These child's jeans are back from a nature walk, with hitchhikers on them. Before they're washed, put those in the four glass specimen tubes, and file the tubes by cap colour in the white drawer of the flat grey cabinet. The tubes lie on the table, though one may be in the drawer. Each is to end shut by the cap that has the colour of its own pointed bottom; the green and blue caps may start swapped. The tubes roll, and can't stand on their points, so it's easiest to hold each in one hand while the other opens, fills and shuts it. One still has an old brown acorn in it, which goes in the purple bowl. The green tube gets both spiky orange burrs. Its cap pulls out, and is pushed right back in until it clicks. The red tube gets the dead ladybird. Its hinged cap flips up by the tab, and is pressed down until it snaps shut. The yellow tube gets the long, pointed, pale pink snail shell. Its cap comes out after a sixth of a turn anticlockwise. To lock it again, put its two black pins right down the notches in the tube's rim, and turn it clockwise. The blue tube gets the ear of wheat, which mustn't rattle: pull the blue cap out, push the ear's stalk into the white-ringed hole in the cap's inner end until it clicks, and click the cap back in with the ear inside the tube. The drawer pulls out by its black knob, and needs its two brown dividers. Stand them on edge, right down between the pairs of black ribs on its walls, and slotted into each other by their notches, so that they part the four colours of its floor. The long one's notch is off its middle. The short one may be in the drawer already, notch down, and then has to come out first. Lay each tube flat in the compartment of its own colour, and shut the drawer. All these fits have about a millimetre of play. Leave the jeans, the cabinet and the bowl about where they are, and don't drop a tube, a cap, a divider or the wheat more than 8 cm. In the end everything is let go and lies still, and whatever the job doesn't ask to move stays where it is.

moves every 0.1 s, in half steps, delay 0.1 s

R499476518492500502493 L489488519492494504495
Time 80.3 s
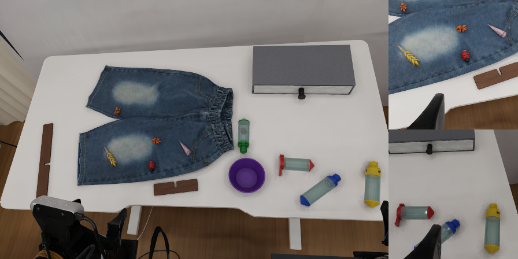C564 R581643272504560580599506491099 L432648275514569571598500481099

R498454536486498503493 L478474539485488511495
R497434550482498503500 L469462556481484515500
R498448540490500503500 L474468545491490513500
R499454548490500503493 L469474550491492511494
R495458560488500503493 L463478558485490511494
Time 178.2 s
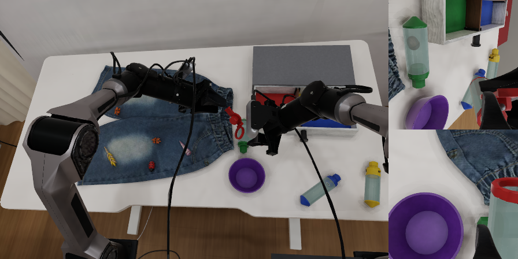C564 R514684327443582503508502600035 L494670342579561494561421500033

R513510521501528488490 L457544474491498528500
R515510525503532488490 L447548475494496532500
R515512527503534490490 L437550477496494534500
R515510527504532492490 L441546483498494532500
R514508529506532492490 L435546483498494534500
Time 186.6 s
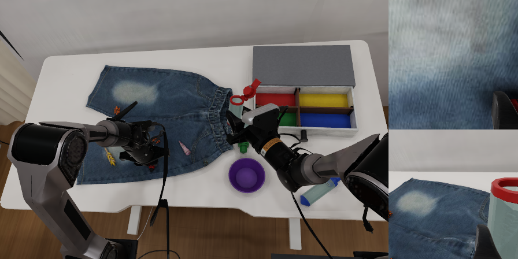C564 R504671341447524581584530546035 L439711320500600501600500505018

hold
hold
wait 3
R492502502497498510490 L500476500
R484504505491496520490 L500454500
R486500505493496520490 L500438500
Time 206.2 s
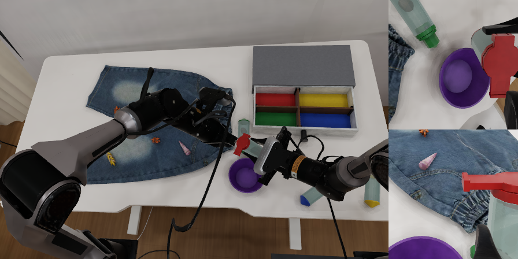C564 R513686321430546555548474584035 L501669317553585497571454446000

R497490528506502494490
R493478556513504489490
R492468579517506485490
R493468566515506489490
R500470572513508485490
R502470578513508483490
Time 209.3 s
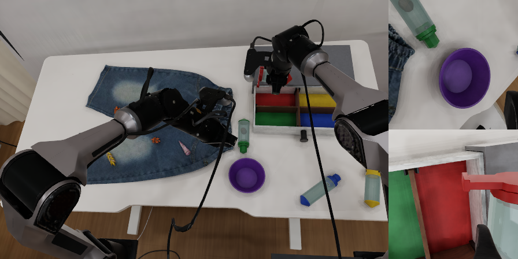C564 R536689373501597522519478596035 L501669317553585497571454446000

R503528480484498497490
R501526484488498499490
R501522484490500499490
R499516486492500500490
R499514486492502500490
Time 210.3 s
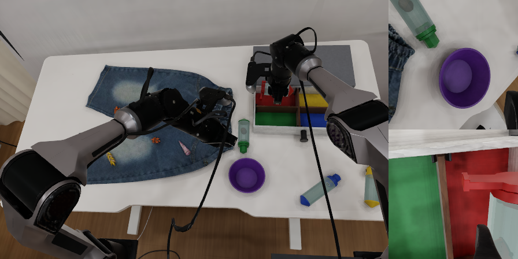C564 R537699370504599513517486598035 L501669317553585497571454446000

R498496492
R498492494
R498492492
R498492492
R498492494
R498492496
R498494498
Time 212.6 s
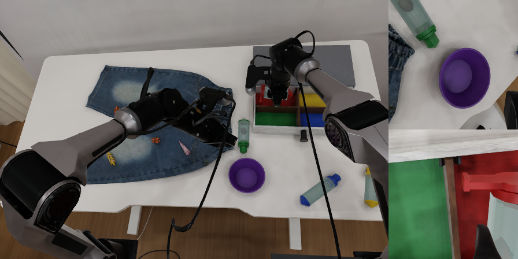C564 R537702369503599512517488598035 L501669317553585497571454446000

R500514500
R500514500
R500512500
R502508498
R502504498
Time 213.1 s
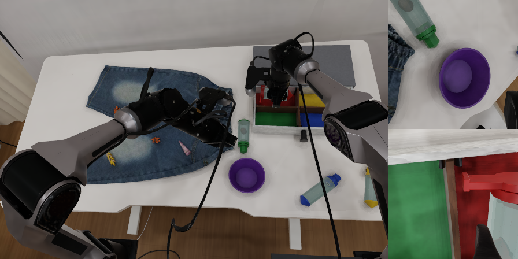C564 R537703369503599512517488598035 L501669317553585497571454446000

hold
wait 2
R500508502
R500514502
R500518502
R500520500
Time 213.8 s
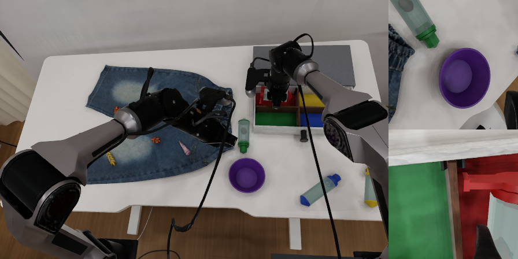C564 R537705369503599512517488598035 L501669317553585497571454446000

R500520500
R500520500
R500516500
R500510500
R502506498
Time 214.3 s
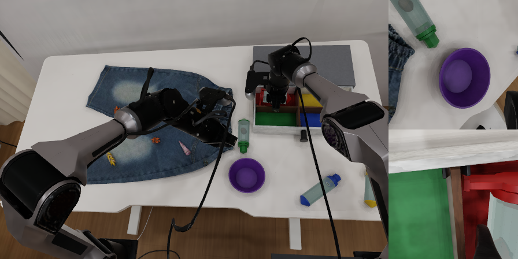C564 R537708369503599512517488598035 L501669317553585497571454446000

R502502498
hold
hold
hold
R500500500500498502514
R500500502500498502507
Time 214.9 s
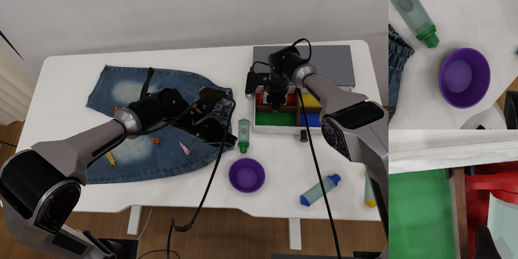C564 R537709369503599511517488598039 L501669317553585497571454446000

R500498502500498502505
hold
hold
hold
hold
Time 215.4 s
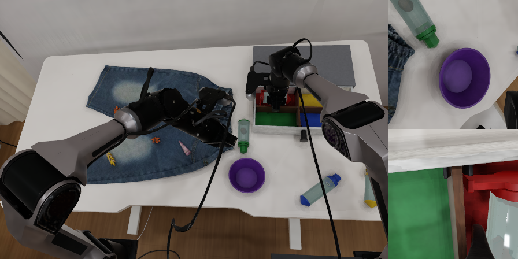C564 R537709369502599512517488598042 L501669317553585497571454446000

hold
hold
R502474500
R502452498
R500422498
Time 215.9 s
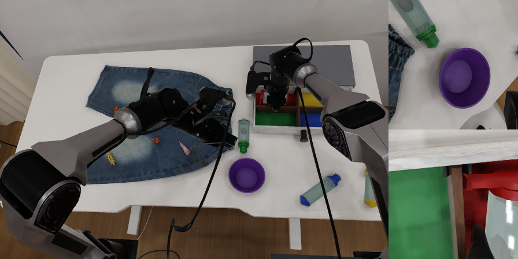C564 R537705369502599511517488598042 L501669317553585497571454446000

R500402500
R500428500
R500462498
R500492496
R500502496
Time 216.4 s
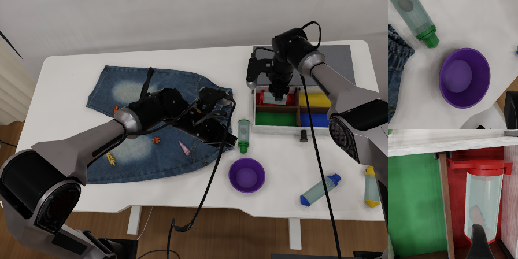C564 R537694370502599512517488598042 L501669317553585497571454446000

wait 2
R492502492498510500500 L470502510500492502500
R483502485498522502500 L443504519502484502500
R477502481498530504500 L419508524502476504500
R473502477498532504500 L407514523500472506500
R469500478498530506500 L407516521502472506500
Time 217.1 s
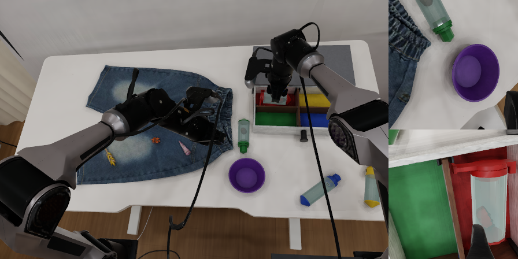C564 R535694367502599510532490594041 L489669320551586503578455455000

R469500478498532506500 L407516519504472506500
R469500478498532506500 L405516515504472506500
R469500478498532506500 L404516511504472506500
R469498480500532506500 L404518507504472506500
R469498480500532506500 L406520499504472508500
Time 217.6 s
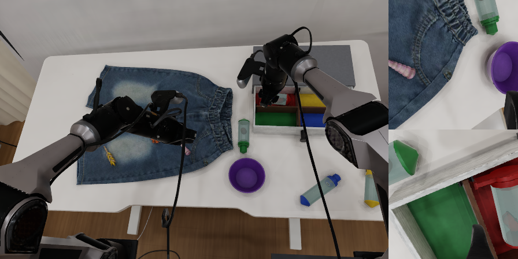C564 R531695362502600507550493586041 L472670321548587513585458469000

R469498480500532506500 L406520493502470508500
R469500480500532506500 L407520491502470508500
R469500480500532504500 L407522485502470508500
R469500480500532504500 L409524479502470508500
R469498480500532504500 L411526475502470508500
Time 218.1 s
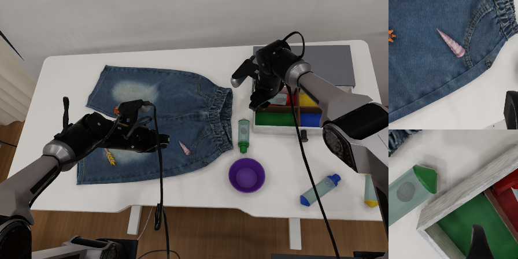C564 R526695358502600505568495573041 L454673319540588523591462488000

R469498476498538506500 L439520483502480506500
R466500470498542506500 L468514492502488504500
R464500468498546506500 L486508499
R462500466498548504500 L490506501
R462498466498548504500 L492506500
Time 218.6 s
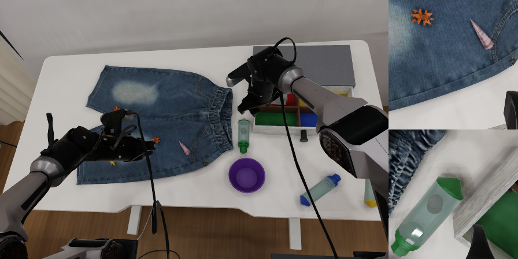C564 R521694351501600502588498548041 L447675316537589527593463495000

R464500464498548504500 L492508498
R466500464498548504500 L494506498
R466500464498548504500 L496504500
R475500477500534504500
R477500479500530502505
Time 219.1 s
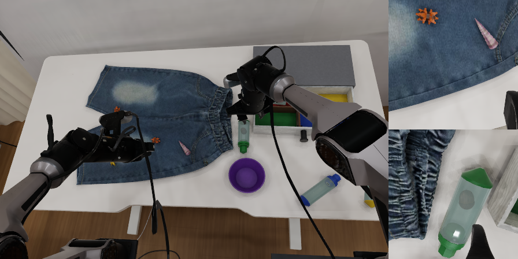C564 R516694344501600500598499520042 L446675316535589528593464495000

R479500479500528502505
R479500477500530502500
R483500483500520502500
R485500487502516502500
R485500487502516502500
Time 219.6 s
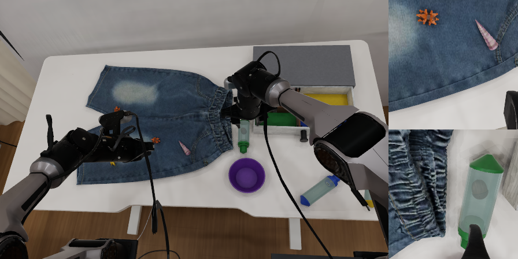C564 R514694341501600499600499506046 L446675316536589528593464496000

R485500485500520502500
R483500483500520502500
R485500483500520502500
R487500489500512500500
R490500495502506502500
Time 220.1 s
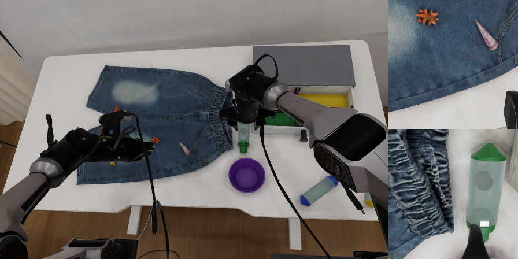C564 R512694338501600498600499493046 L446675316536589528593464496000

R492500496
R494500498
R494500498
R494500498
R494500498
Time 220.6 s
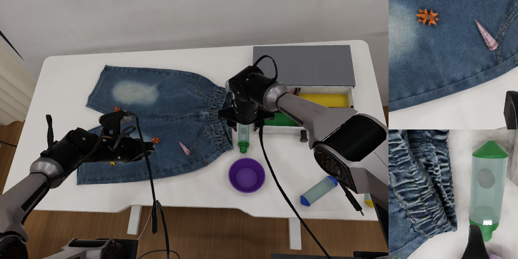C564 R511694338500600499600500492046 L446675316536589528593464496000

R496500500
hold
hold
hold
R500528500
R500552500
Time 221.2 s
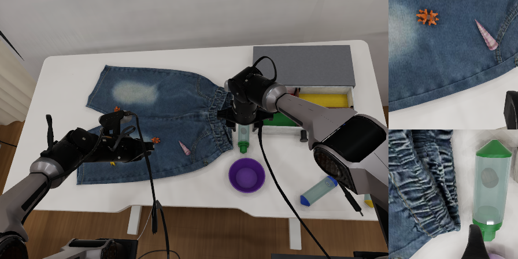C564 R511695338499600500600501492046 L446675316536589528593464496000

R498564500
R500564500
R502556498
R502548498
R502542498
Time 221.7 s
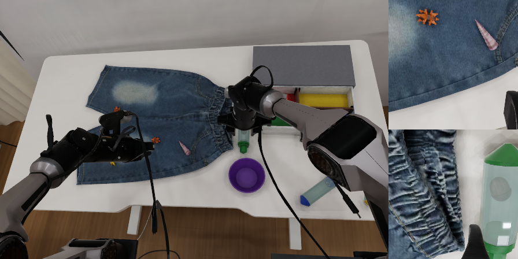C564 R510705338499600500600501492046 L446675316536589528593464496000

R502538498
R504534498
R504532498
R504532498
R504532498
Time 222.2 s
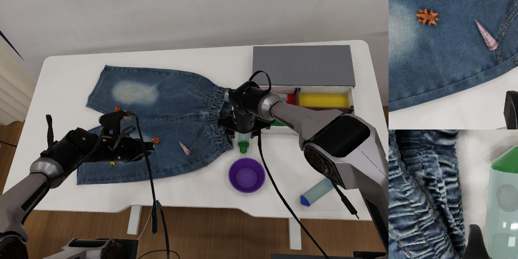C564 R510708339498600500600502492046 L446675316536589528593464496000

R504528498
R506522496
R506516496
R506514498
R506512498
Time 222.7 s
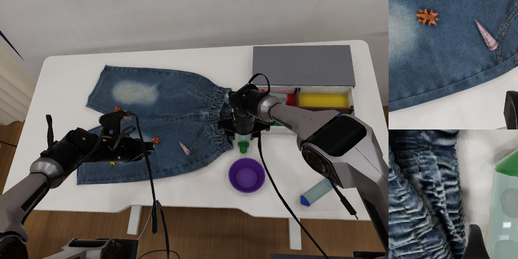C564 R510710338499600500600501492046 L446675316536589528593464496000

R504512498
R504510498
R502506500
hold
hold
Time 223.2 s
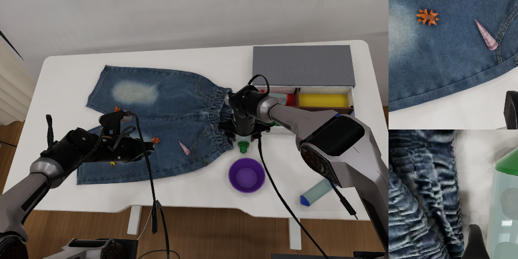C564 R511712338499600499600501492046 L446675316536589528593464496000

hold
hold
R500498502500500498460
R500498502500500498460
R500498500500500500467
R500500498500500500467
